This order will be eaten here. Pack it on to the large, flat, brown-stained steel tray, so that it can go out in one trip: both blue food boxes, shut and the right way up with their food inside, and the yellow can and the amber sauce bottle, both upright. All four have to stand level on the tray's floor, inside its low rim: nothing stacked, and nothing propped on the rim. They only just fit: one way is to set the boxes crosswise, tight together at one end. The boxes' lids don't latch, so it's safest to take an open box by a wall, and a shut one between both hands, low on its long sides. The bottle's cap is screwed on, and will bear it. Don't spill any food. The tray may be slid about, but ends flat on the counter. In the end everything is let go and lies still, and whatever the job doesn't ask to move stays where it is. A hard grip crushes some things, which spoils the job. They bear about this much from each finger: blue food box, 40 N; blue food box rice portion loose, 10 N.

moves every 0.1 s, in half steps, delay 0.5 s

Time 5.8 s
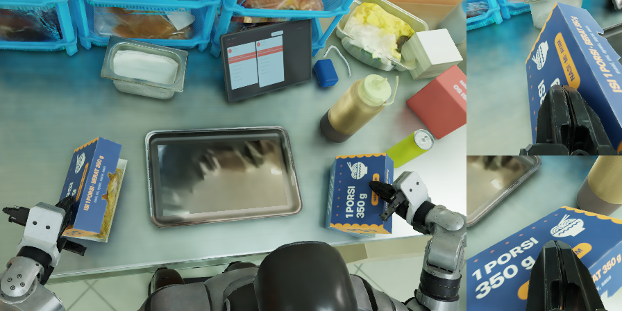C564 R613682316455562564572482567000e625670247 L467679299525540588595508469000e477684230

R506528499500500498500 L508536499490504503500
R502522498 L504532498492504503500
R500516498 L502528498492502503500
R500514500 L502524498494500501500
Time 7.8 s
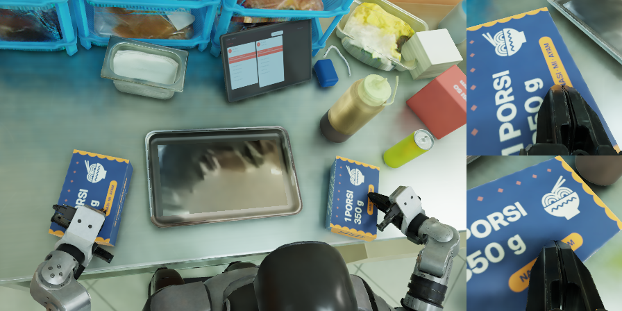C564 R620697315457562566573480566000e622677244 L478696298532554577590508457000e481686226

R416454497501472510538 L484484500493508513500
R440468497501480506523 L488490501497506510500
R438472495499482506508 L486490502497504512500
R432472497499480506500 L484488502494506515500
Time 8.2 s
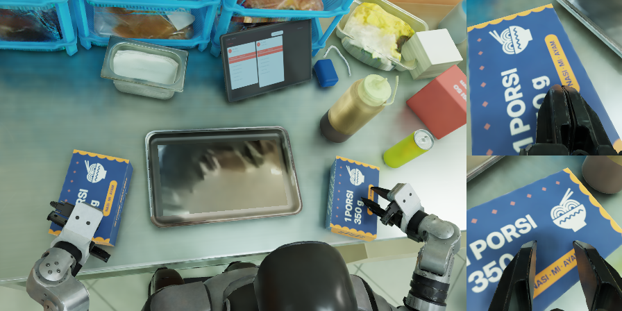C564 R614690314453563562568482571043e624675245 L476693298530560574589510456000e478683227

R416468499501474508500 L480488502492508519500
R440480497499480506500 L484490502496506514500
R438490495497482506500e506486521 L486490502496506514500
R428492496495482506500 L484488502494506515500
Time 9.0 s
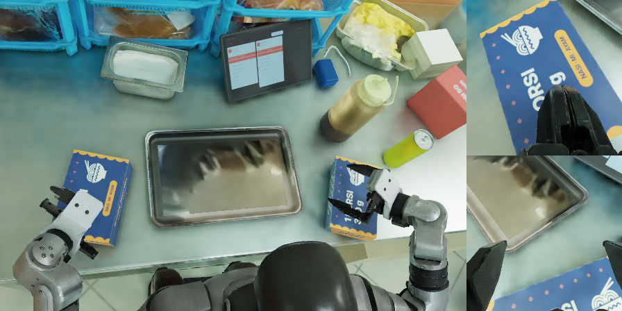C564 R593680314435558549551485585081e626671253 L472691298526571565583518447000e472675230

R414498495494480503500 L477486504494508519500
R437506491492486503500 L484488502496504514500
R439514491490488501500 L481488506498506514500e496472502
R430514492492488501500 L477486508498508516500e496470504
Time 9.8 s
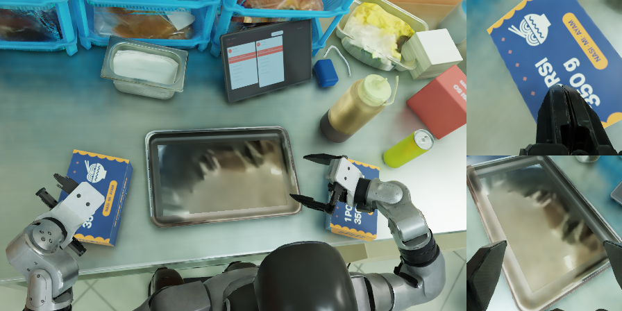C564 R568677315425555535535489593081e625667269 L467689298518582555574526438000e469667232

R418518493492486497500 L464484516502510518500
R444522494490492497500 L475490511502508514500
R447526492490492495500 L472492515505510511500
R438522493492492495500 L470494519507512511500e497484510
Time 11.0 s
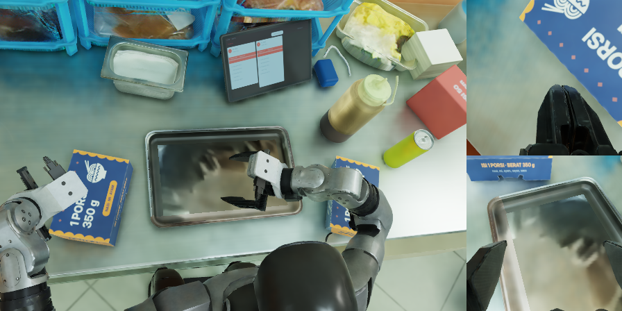C564 R533684314421559518519496598081e604671297 L454688304509584553554540426000e467659238

R420520481497492494500 L501514510517514488500
R447514492501498494500 L503508508515510492500
R449514492503500494500 L504506504513508489500
R439516485503500494500 L508508501516510486500
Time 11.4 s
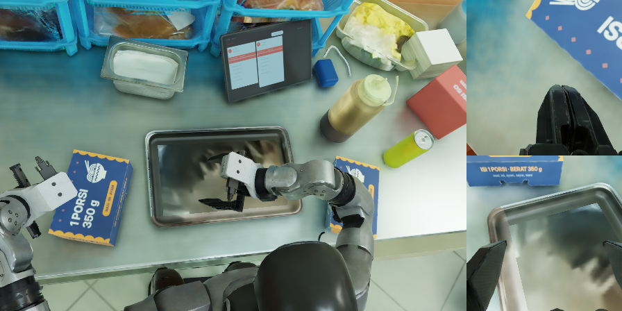C564 R523687312423561515517497599081e596671302 L451690306514581557550544425000e467659240

R426516478501498492500 L508506503518510484500
R447512488503500492500 L508508499513508487500
R457510489503498494500 L506504501511508491500
R461508490502500496500 L506502501509508491500
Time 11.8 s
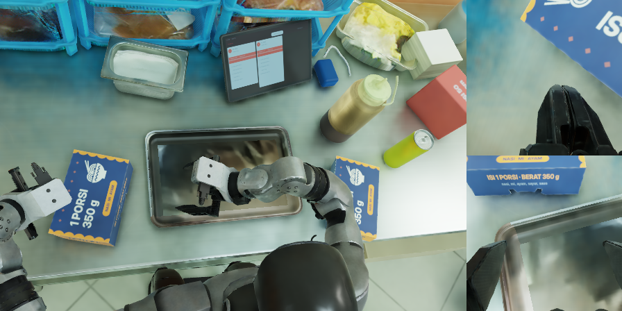C564 R512692310425565511515500599081e584672304 L452694307523577560547546424000e466662241

R459506487502498496500 L506498503511506493500
R467504490 L504500500509504493500
R473500493 L504496502509504495500
R475498491504498498500 L504494504509504495500
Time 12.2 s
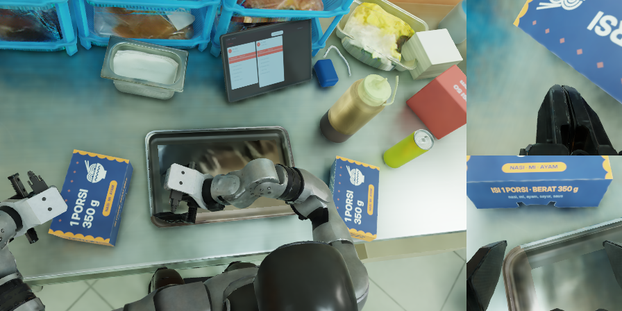C564 R502695306428569509514501599081e574672304 L453697306531571564547547425000e466665241

R477496491 L502494502507504495500
R479496492 L502494504507504495500
R481496494 L502492504508502497500
R479494494504498500500 L504494502508502497500
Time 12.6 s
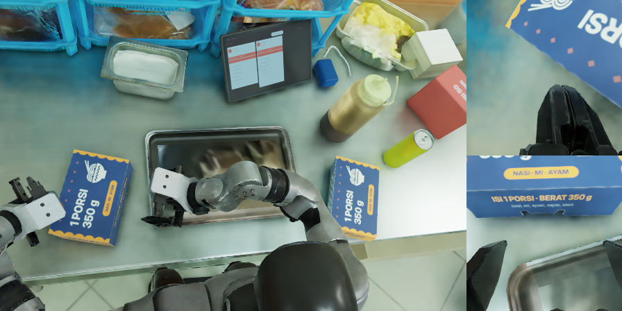C564 R496698304430570508514502599081e569671303 L453699306536567565546547425000e467668242

R483494494 L504492504506502497500
R488492497 L501486508508502499500
R492490497 L501488506
R493488493 L501488506
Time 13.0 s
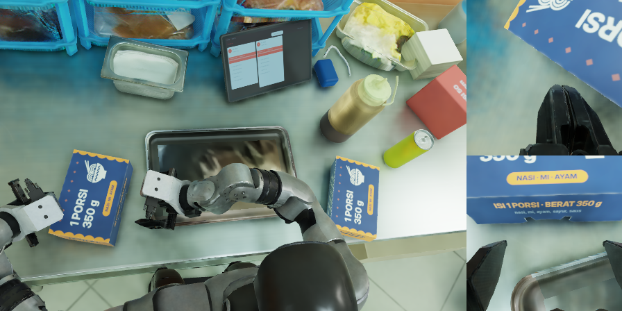C564 R494699303431571509514502599081e566671302 L454700305538566565546547425000e467669243

R493488493504496502500 L501488506
R493488493504496502500 L499488506
R495492493 L500490504
R496494496 L500494502e498490502
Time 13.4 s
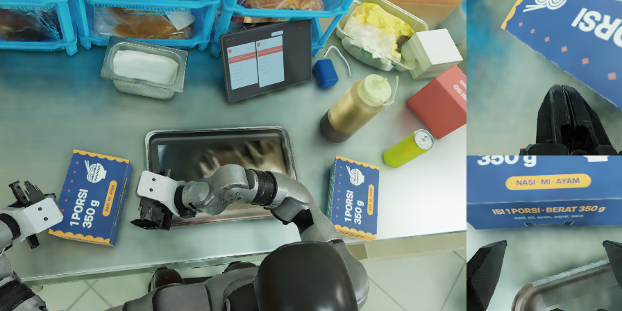C564 R492700303431572509515501599081e564671302 L454700305539565565546547425000e467670243

R498496498
hold
hold
hold
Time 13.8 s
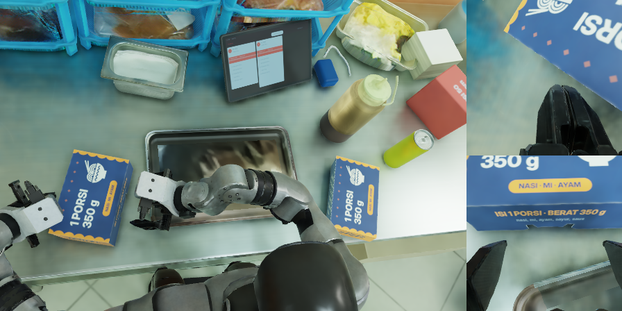C564 R492699302431571509513500599081e564671302 L454699306540563567546549426000e467670243

hold
R492520501 L506528503498506500500
R484538502 L514554504498512500500
R479540506 L521560496496514500500
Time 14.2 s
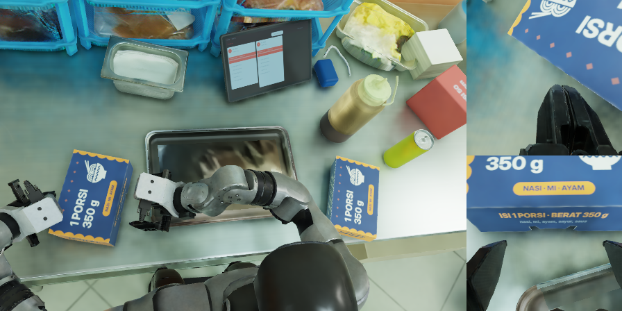C564 R491698302430571509513500599081e564670302 L454698306540563567546549426000e467669243

R479530506 L522554484492514501500
R479514506502500500500 L523528488494514501500
R479504504 L527514493496514502500
R483498504502494502500 L531508491494512497500
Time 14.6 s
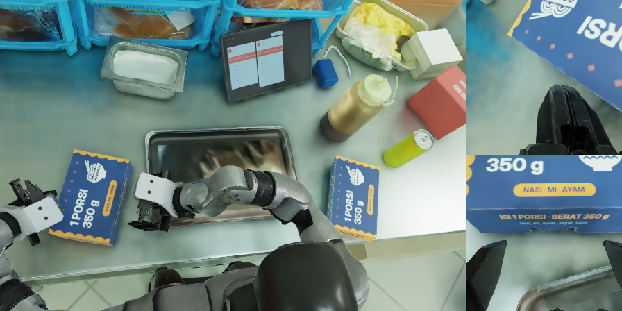C564 R490700302430571509513500599081e563671301 L455701308542561568545551427000e467671245

R483496504502490504500 L535506492494512495500
R485494504501482508500 L543502493491514489500
R483488504499474512500 L549500491488514483500
R482482500498468514500 L553496492488514481500e496482496
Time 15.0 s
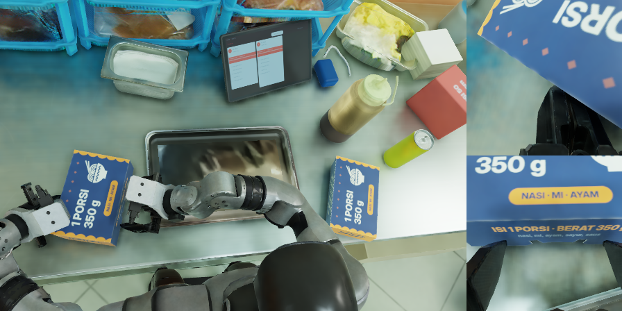C564 R486703302430571508512500599081e561671300 L458707306545562564541549423000e467674246

R478478498500466516500 L555494492488514479500e496480496
R473468489500472516500 L551484495494514481500
R471460487500480518500 L546472501500516484500
R468450482500486518500 L542458505505518490500
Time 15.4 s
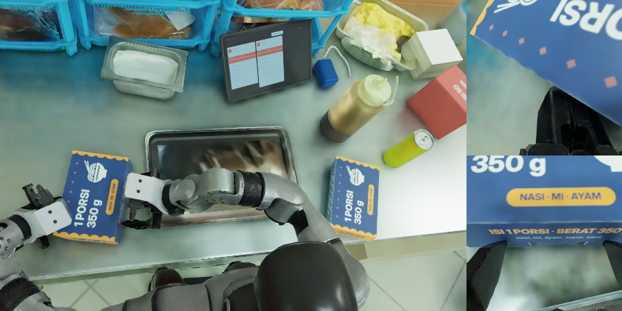C564 R488704304431573502503500600081e561668301 L459707306546563562546543422000e467672245

R466438480500490520500 L536450506509518495500
R464432480502492520500 L533444508510518497500
R466430480500494522500 L535442512512520497500
R464430480500492522500 L535440512512520497500
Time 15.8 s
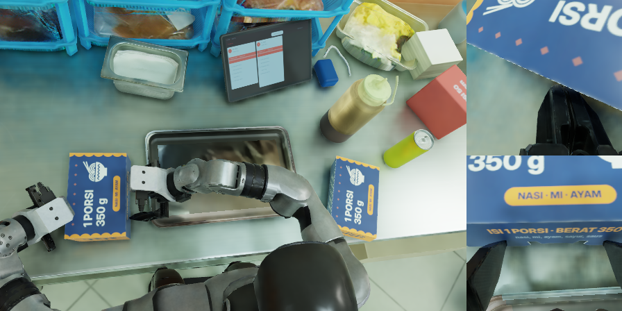C564 R490704306433574492491502600081e562664303 L462707304550564558551532420000e467669243

R464430478498492522500 L533440510512520497500
R464440476498492520500 L533452508512520497500
R464452476498492520500 L534466506510520497500
R464460476498492520500 L534474506510520497500
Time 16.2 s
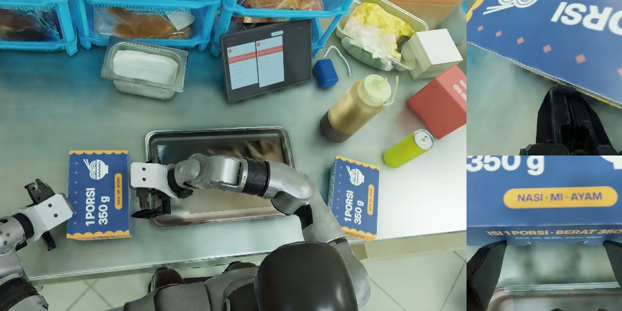C564 R490700307433574493490501599081e562662303 L462702304551564558552531420000e466666243

R464462476498492522500 L534476504510520499500
R464462476498490522500 L534478504508520499500e500488504
R464462476498490522500 L534478506508520499500
R464462476498492522500 L534480506508520497500
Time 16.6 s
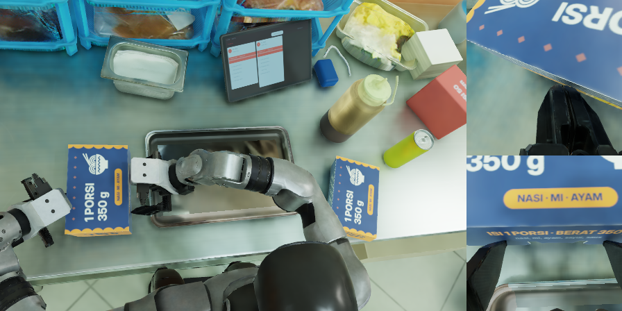C564 R490696307433574493490500600081e562659304 L462697305551563558552532420000e466663242

R462462476500492522500 L532480503510518497500
R462462476498490522500 L532480503510518499500
R463460474498490522500 L532480503510520499500
R462462476498492522500 L532480505510520499500
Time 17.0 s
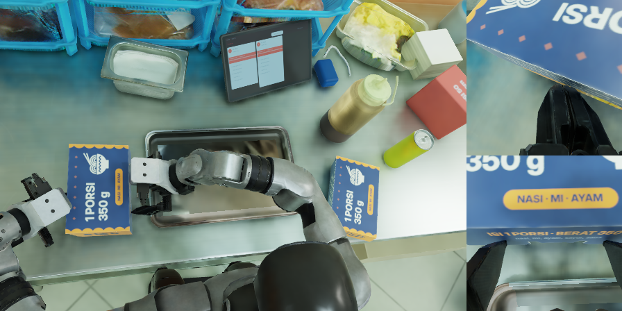C564 R490696307434574493490500600081e562659304 L462697305551564558551532420000e466663242

R462460478500492522500 L532480503508520499500
R461460474498490522500 L532482501508518499500
R461460474498490522500 L530482501508518499500
R462460476500490522500 L532482503508520499500
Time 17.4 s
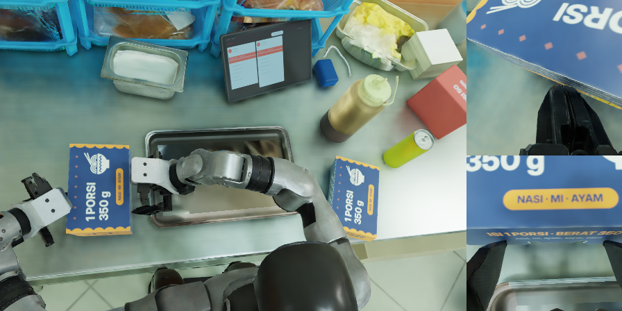C564 R490696307434574493490501600081e562659304 L462697305551563558552532420000e466662242

R462460476500490522500 L532482503508520499500
R463460474500490522500 L532482503508518499500
R461460474500490522500 L530484501506518499500
R461460474500490522500 L530484501506518499500
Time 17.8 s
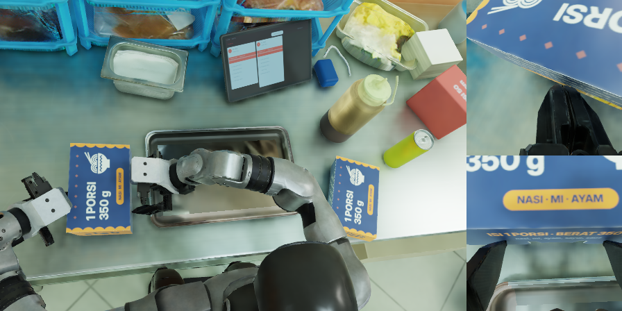C564 R490696307434575493490501600081e562659304 L462697305551563559552532421000e466662242

R460460476500490522500 L530482501508518499500
R461460474500490522500 L530482503508518499500
R486456482500490522500 L559480512508520499500
R511450491500488522500 L588480520508520497500
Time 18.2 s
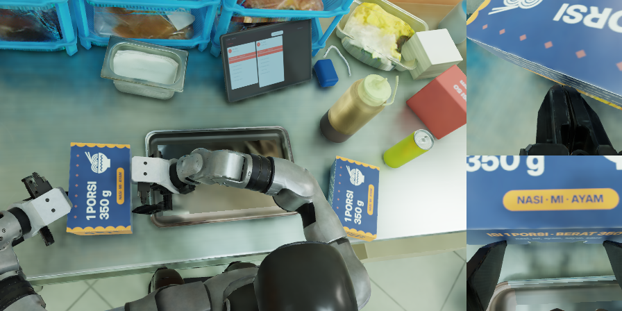C564 R490696307434575493490501600081e562659304 L463696305551563559551532421000e466662242

R515450494500488522500 L592480520508520499500
R517454490498486522500 L598476523508520499500
R523458494498486522500 L606472526510520497500
R515460490498486522500 L598472521510520497500
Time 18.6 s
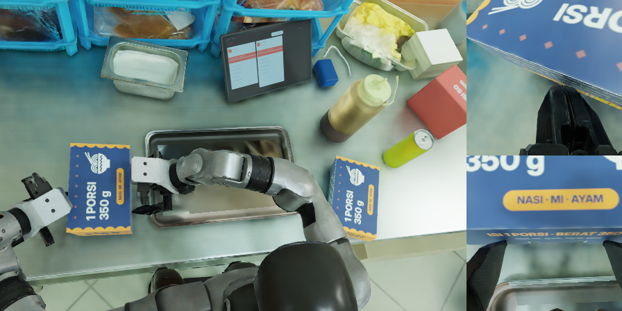C564 R491696308434574493490500600081e564659304 L463696305551562559552533421000e466661242

R517462492502486520500 L602472521510520497500
R524464499502486520500 L608472522510520497500
R519464496502486520500 L603470519510522497500
R519466496502484520500 L605472515511520495500
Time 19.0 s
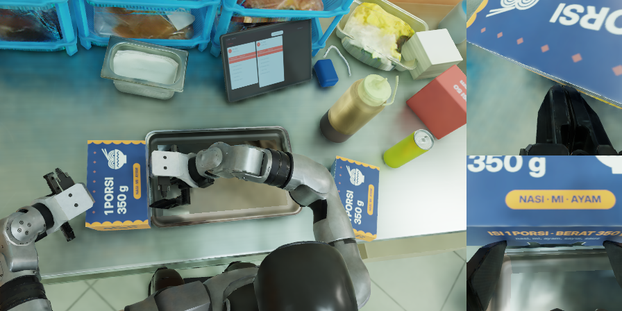C564 R502694311433574492489502599081e573659306 L474697308551563558552531421000e467659240

R524466499504482521500 L613470516511518493500
R518466498504484519500 L607470514511520491500
R520468500504484519500 L609470512509520491500
R524468501504482519500 L615470515511518489500
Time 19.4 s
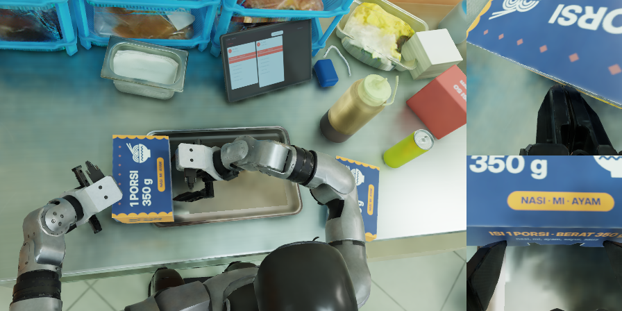C564 R511694315433574491490502599081e582659307 L483697312550564558552532421000e467657240

R515470494504482519500 L608470510509520489500
R505480492504480519500e521514492 L600480505509518487500
R499484492504480519500e515520492 L594484504510518485500
R493480491504482519500 L588480504512520485500
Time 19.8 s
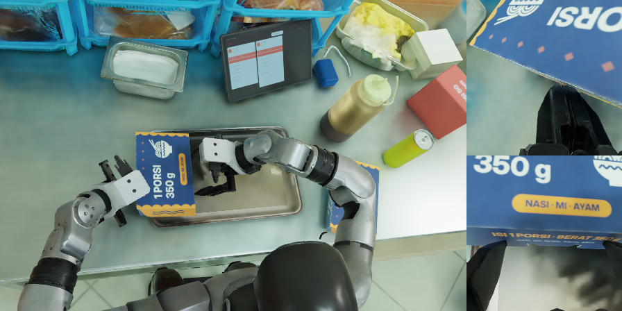C564 R522694318433573491489502599081e592658305 L494697316548565559552533421000e467654245

R479482488506484519500 L576480500512520483500
R470490483504484521500 L567484497512520481500
R468496482504484519500 L565486495512522481500
R468492482502486516500 L564472499514522481500
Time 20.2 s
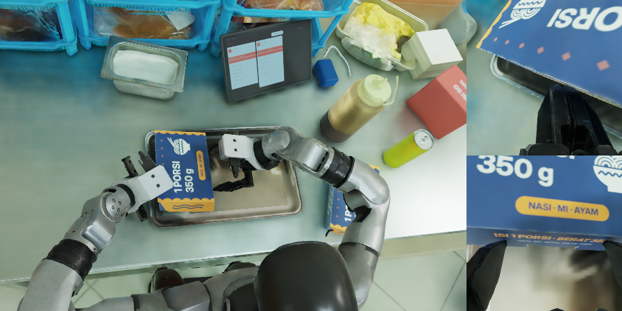C564 R531696321433573489488504599081e598659303 L504700319546567558552533421000e468650252

R466492480502486516500 L561468499514522481500
R464492478502486516500 L559470496512522481500
R464496478500486514500 L559472496512522481500
R464496478500486514500 L559474496512522483500
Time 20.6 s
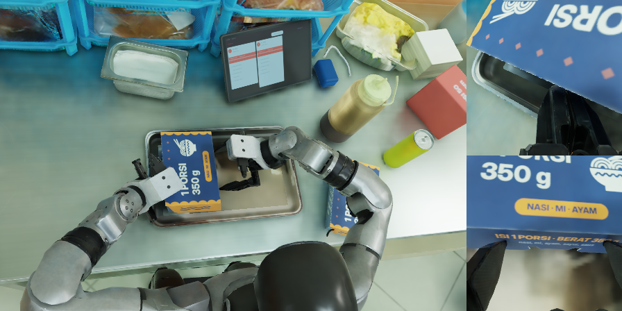C564 R533698322431572489486502599081e600662302 L506705319545568558552533421000e469647257

R464498476500486514500 L559476494512522483500
R465498474500486514500 L559476492510524485500
R463496472499486512500 L558474488508524485500
R463496470497486512500 L558474486505524487500
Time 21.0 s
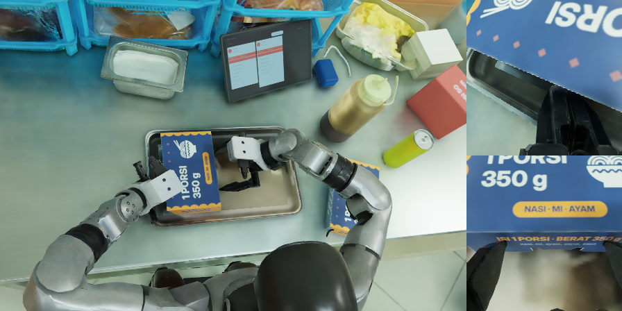C564 R534700323431571490486501599081e601663302 L507707319546567558552533421000e470647260

R465496470497486512500 L558474486505524487500
R463494470497486512500 L558474486505524487500
R463494470497486512500 L558474486505524487500
R463496470497486510500 L558472486505524487500
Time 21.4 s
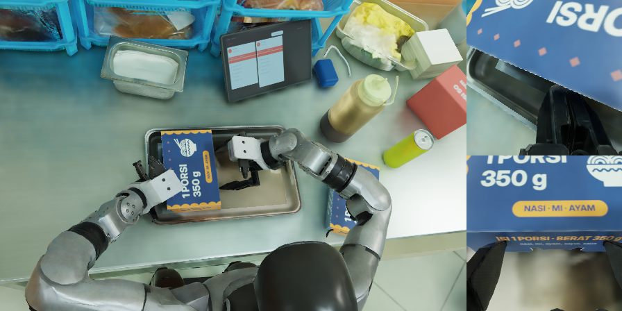C564 R534700324430571491486499599081e601664301 L507707321546565561553535423000e470647261

R463494470497486512500 L558474484504524486500
R463494470497486512500 L558474484504524486500
R480502484497492506500 L532478485503518488500
R498510498498496500500 L505484487501512492500
R504514504498500498500 L489476489500510496500
R511514513500504496500 L476466495504506498500
R503510510 L468456499
R497508506 L468460499498502502500
R496506504 L480472498
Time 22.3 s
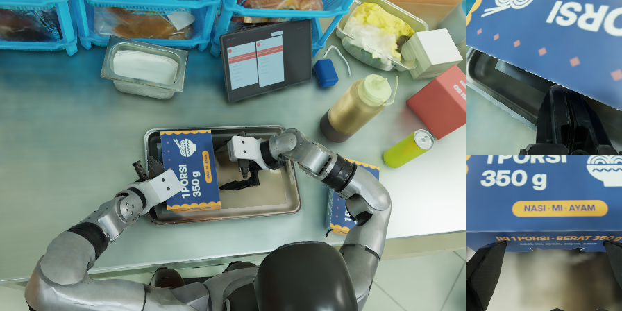C564 R533701323429570489485500599081e601664301 L506707319548565559553533422000e470647259

R490504503 L488474503496504500500
R482502500 L489472507496504498500
R486502500 L491476509
R486502500 L491478507498500496500
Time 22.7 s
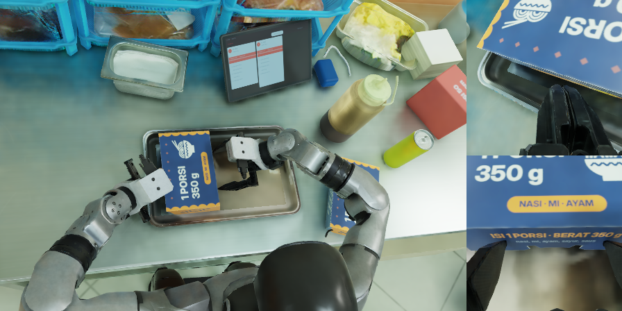C564 R533702324430570489485500599081e600664302 L503701319551562559552532421000e468649253

R486502500 L493478507498502496500
R484502500 L491474509498502496500
R490502499 L491482507
R492502499498500500500 L493482507500500498500
